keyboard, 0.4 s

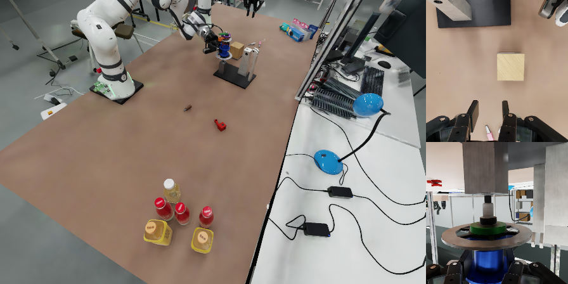R 108 594 1126, 53 -1 -85, 85 0 53, 51. L 280 474 1358, 2 100 1, -83 1 56, 35. Camera 767, 5 83 56, 100 -6 0

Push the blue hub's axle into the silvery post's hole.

R> a1 s1 L> a1 f1 w1 x1
